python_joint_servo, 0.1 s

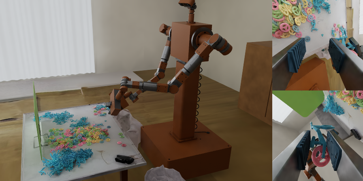R joints 115 -103 -77 -35 104 50 -6, 601 -38 179, 73 69 5, -41 49 -77, 24. L joints -126 -103 107 -58 -35 72 -9, 629 48 174, 16 -64 -75, -19 -76 62, 37. Camera 1023 1679 930, -32 -88 -34, -94 34 0
right.servo_j([2.010, -1.797, -1.342, -0.609, 1.823, 0.880, -0.097])
right.gripper.move(0.024)
left.servo_j([-2.202, -1.798, 1.864, -1.005, -0.603, 1.256, -0.162])
left.gripper.move(0.037)

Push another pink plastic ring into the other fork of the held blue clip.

right.servo_j([2.020, -1.789, -1.337, -0.588, 1.830, 0.892, -0.108])
right.gripper.move(0.000)
left.servo_j([-2.035, -1.616, 2.054, -1.112, -0.403, 1.057, 0.031])
